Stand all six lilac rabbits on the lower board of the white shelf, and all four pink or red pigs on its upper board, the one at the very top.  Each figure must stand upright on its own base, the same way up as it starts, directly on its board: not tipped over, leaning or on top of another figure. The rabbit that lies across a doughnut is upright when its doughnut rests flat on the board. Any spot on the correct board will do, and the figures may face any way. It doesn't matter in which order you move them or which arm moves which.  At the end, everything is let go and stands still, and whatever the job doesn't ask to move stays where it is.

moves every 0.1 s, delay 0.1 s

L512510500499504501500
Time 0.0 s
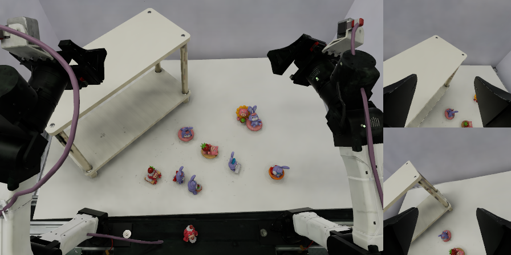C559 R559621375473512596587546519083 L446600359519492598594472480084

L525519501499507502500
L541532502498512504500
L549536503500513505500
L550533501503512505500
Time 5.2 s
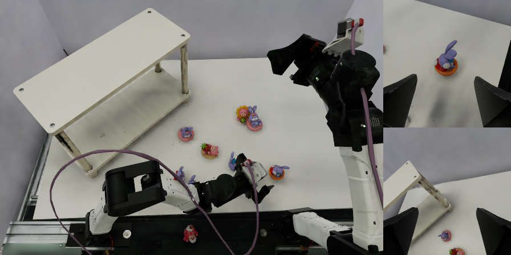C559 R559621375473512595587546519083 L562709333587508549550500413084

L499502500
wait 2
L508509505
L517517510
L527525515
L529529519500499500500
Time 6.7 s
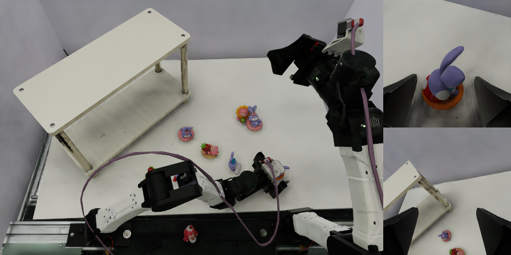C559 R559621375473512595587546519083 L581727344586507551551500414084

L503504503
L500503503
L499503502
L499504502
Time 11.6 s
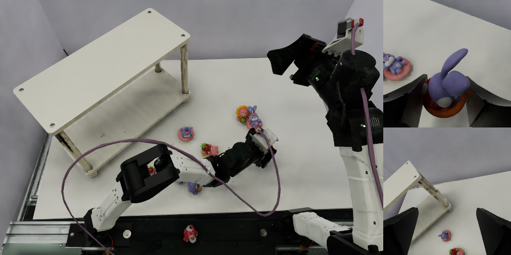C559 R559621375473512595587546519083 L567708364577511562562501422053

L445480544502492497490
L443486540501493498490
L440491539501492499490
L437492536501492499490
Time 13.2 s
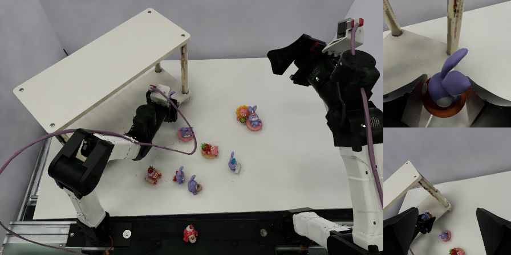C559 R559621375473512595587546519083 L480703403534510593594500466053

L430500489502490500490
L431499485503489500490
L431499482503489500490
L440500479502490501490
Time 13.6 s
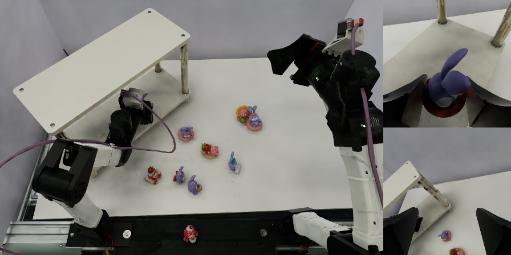C559 R559621375473512595587546519083 L456704400519509598598500481053

L448502479501492501490
L468505488501496501490
L482509498500499501490
L497513517
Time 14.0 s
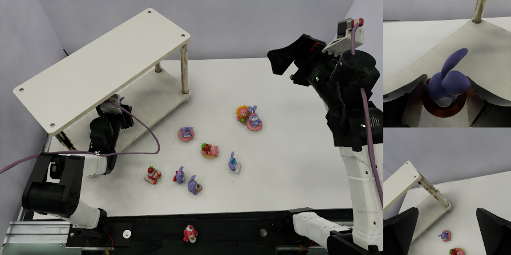C559 R559621375473512595587546519083 L438702396506506600600500494053

L503517532498503502490
L505518540498503502490
L505513539
L504512526
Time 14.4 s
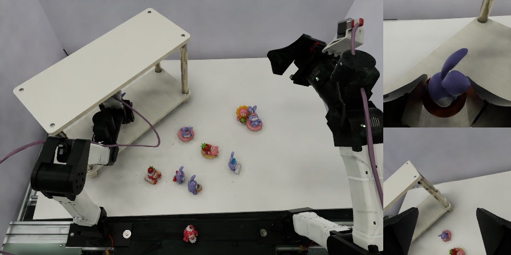C559 R559621375473512595587546519083 L438707404506508599600500494053

L503513517
L502512509
L502509506
L502506504
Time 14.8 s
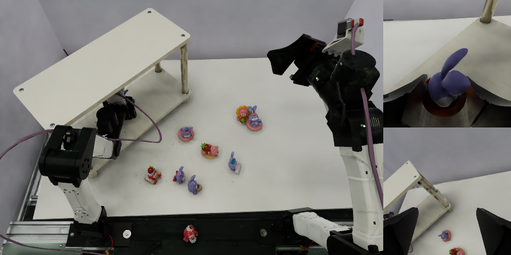C559 R559621375473512595587546519083 L439711410507509599600500493053

L502505503
L502505503
L502505502
L502504502
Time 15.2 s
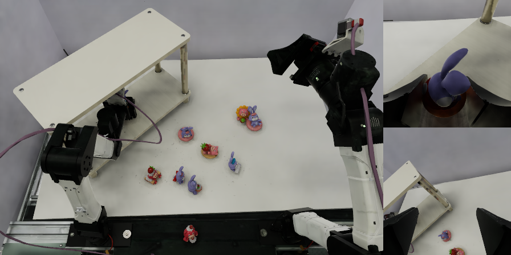C559 R559621375473512595587546519083 L439711410507507600600500493053

L501504502
L502504502
L502504502
L501504501
L501504500
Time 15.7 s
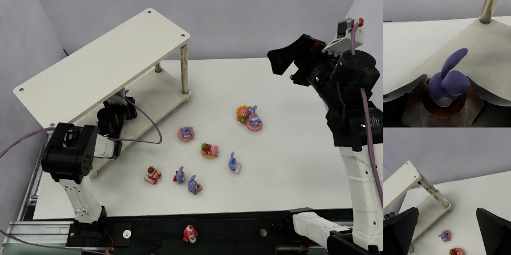C559 R559621375473512595587546519083 L439712410508507599600501492053

L500502500
hold
hold
L500501500500499499531
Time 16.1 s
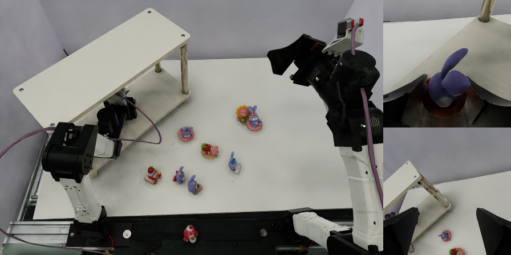C559 R559621375473512595587546519083 L439712410509507599600501491053

L499501500500499499531
L499501500500499500529
hold
hold
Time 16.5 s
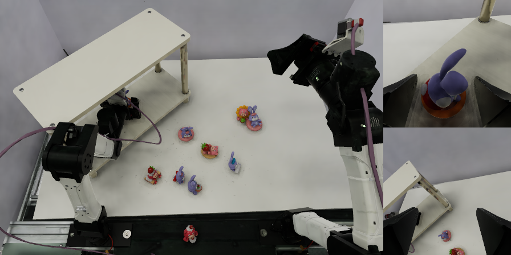C559 R559621375473512595587546519083 L439712411509507599600501491083

hold
L501502499
L501502499
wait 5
L499501500
L498501500
L499501500
L498495490
L498489480
L496479465
L496468453
L498469454500499498500
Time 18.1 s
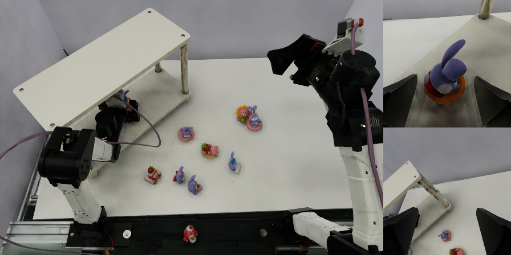C559 R559621375473512595587546519083 L439709405508508599600501492083

L500482459498498496500
L507506458493494492500
L515526452488491488500
L523526444487489486480
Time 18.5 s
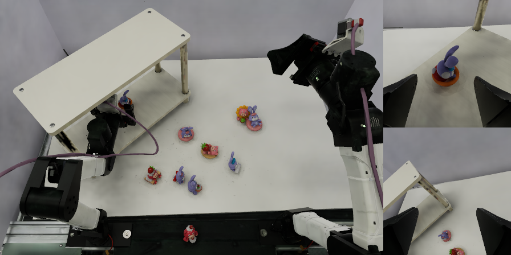C559 R559621375473512595587546519083 L439700393506503600600498494083

L524517441488487486480
L518509447488486488485
L512511454485485490500
L504519462481485493500
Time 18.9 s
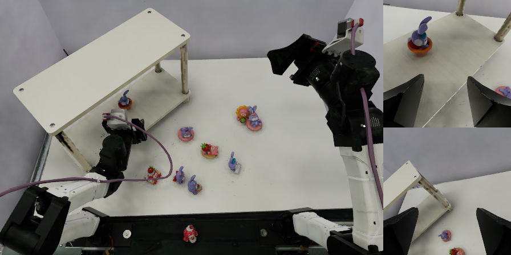C559 R559621375473512595587546519083 L452699377503509600599484498063

L502524467478485496500
L502519471478486497500
L502515472479487497500
L499513469479488498500
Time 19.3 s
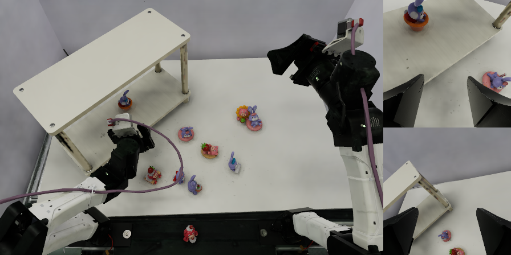C559 R559621375473512595587546519083 L458701368495526596597478511063

L497513466480489500500
L496510463481490502500
L496507461482491504500
L496506458484491506500
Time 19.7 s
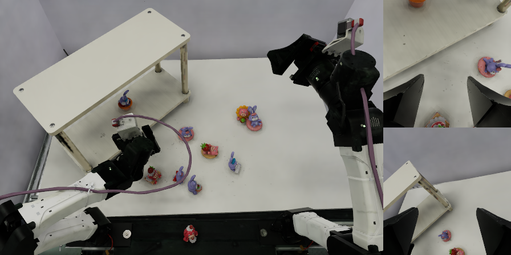C559 R559621375473512595587546519083 L462701361492539592596477519063

L495508455486491509500
L493513456489492511500
L489514459492492512500
L485512467495491511500
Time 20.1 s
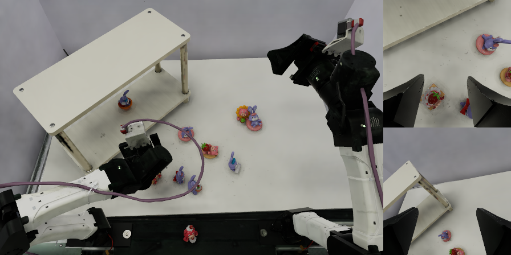C559 R559621375473512595587546519083 L468702349490550586596482522063

L485508474498491510500
L485505481501492509500
L486503485502493508500
L486502488503494508500
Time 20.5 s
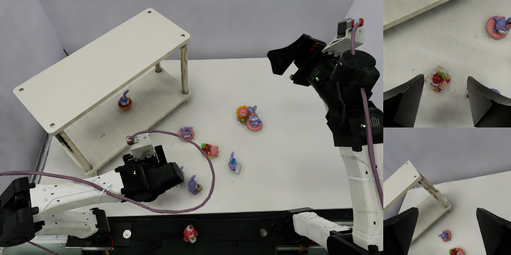C559 R559621375473512595587546519083 L469706341484554583596489526063

L488500490504495507500
L489500491504496508500
L490501492504496508500
L490501493505496508500
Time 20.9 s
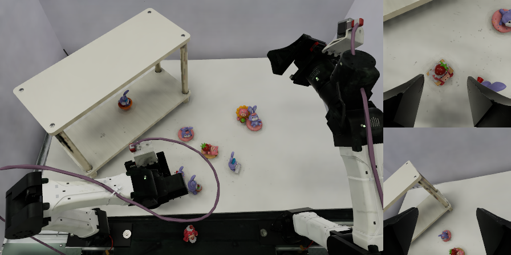C559 R559621375473512595587546519083 L469708337480553582596492528063

L490501494506496508500
L490500495506497508500
L490499497506497508500
L490498499507496508500
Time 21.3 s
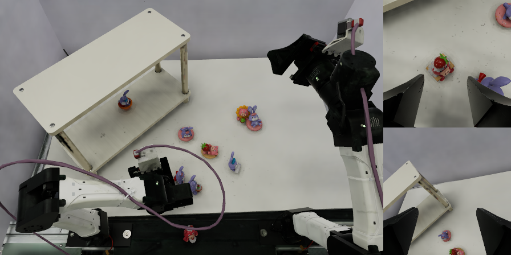C559 R559621375473512595587546519083 L471711335477551583595494530063

L491498500507497509500
L491498501507497509500
L490497501507498509500
L489494502506498508500
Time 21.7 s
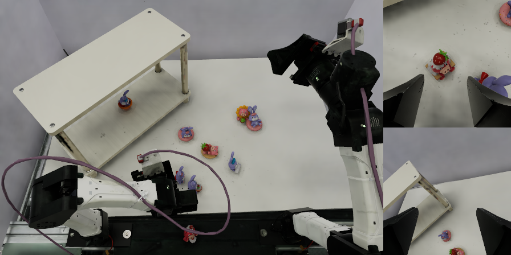C559 R559621375473512595587546519083 L471714334473549583594496533063

L489491502505499507500
L489489502505500507500
L489489502504501507500
L488490502504501507500
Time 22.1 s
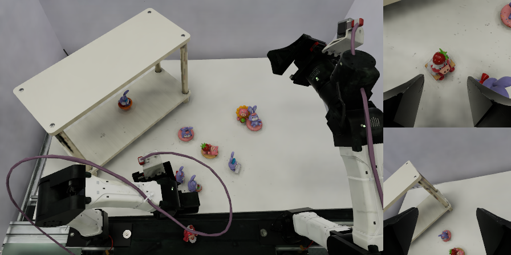C559 R559621375473512595587546519083 L472715334471547583594495535063

L489490502504501507500
L489491501503501507500
L491493501502501506500
L493495500501500505500
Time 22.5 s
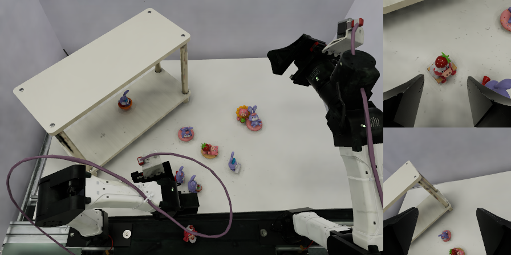C559 R559621375473512595587546519083 L470713335470544585594498534063

L495497500
L498499500
hold
hold
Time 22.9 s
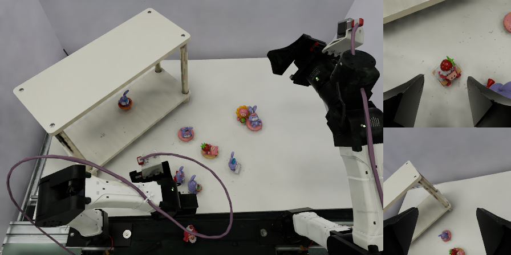C559 R559621375473512595587546519083 L469712335469542585594501534063

hold
L501502499
L501502499
hold
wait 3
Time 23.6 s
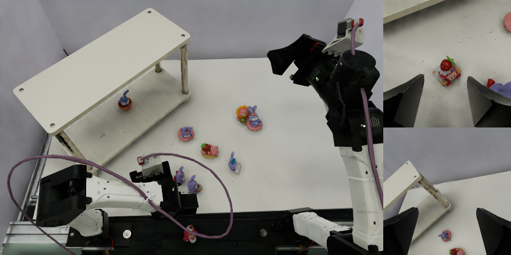C559 R559621375473512595587546519083 L469712335469542585594501534063

hold
L498509508
L495517517
L491526525
L488531530
L494526529501503499500
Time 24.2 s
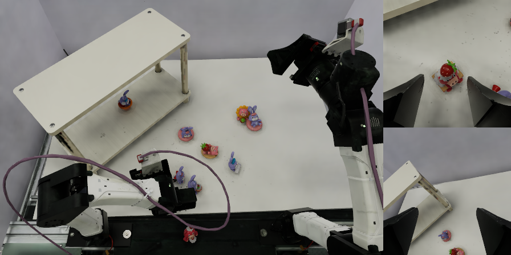C559 R559621375473512595587546519083 L466718338467543584593502536063

L500521527503504498500
L503514522503504498500
L504509519504504498500
L503504513503503498500
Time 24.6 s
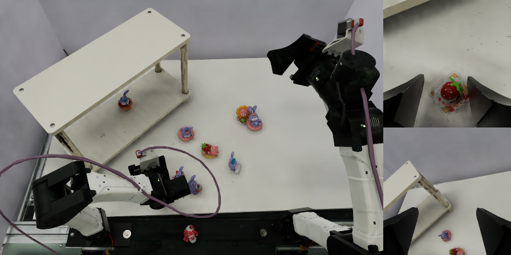C559 R559621375473512595587546519083 L464725345467544584594503535063

L501501509503502499500
L500499506
L498499504
L496499503
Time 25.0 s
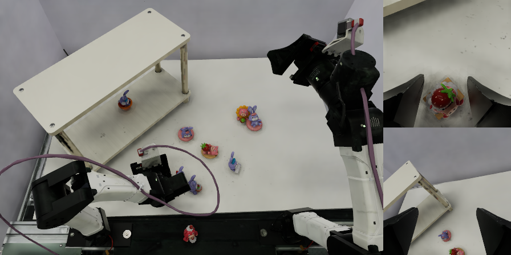C559 R559621375473512595587546519083 L465726347470544585594501533063

L495499502
L495499502
L497498502
L499498502501500500460
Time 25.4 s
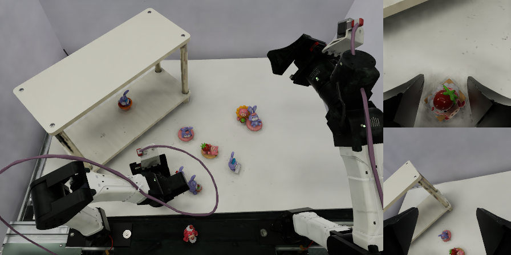C559 R559621375473512595587546519083 L465726347470543585594501533063

L500499501501500500460
L500500500500500500460
L500500499500500500470
L499501499500500500470
